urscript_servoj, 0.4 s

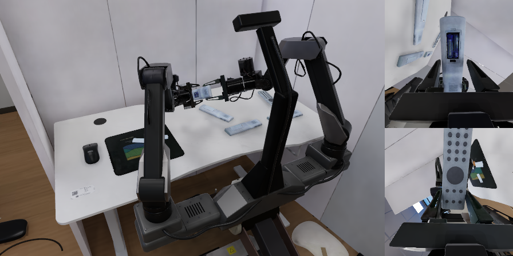R joints 32 115 -48 -54 30 102, 371 -2 197, 41 87 -25, -50 -1 -87, 49. L joints -26 127 -58 -57 -40 -105, 426 12 166, 38 -90 -21, 52 2 85, 58. Camera -472 418 694, 75 -31 -59, -39 -92 0
servoj([0.5644, 2.0154, -0.8377, -0.9342, 0.5212, 1.7850]) # right
rq_move(118) # right
servoj([-0.4486, 2.2167, -1.0139, -0.9905, -0.6928, -1.8282]) # left
rq_move(93) # left

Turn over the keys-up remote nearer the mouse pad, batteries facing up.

servoj([0.5637, 2.0148, -0.8386, -0.9349, 0.5193, 1.7854]) # right
rq_move(156) # right
servoj([-0.4558, 2.2181, -1.0119, -0.9797, -0.6864, -1.8307]) # left
rq_move(156) # left
